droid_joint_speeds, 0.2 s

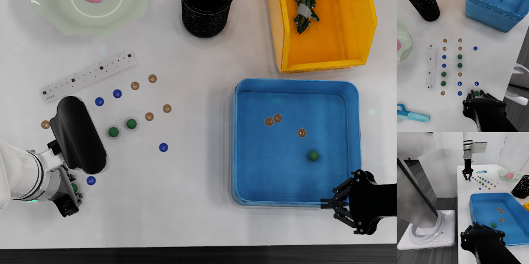R joints 5 109 -66 -68 -119 -102 67, 218 -216 51, 2 67 -74, 100 -3 1, 3. L joints -44 -83 156 98 123 58 -188, 247 170 14, 4 -9 -99, -91 -42 0, 19. Camera 149 2 850, 22 -3 -98, -1 -100 3

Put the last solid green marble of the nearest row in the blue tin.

[0.00, 0.00, 0.00, 0.00, 0.00, 0.00, 0.00, 1.00, 0.00, 0.00, 0.00, 0.00, 0.00, 0.00, 0.00, 0.91]
